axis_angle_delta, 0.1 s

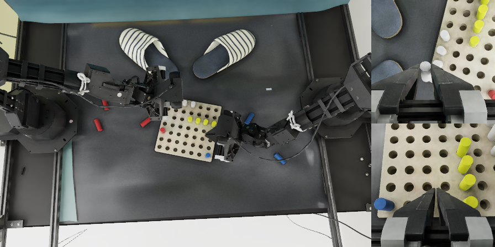R -73 -55 33, 19 72 -67, 96 -26 0, 0. L 48 51 102, 23 -54 -81, -96 -1 -27, 12. Camera -219 23 875, 22 -1 -98, -5 -100 0

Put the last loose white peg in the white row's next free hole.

right position: 0.0 -0.1 -0.4; rotation: -0.85 -0.52 -0.02 0.2
left position: -1.3 -6.3 0.1; rotation: -0.74 0.61 -0.28 21.5; gripper: 0.0
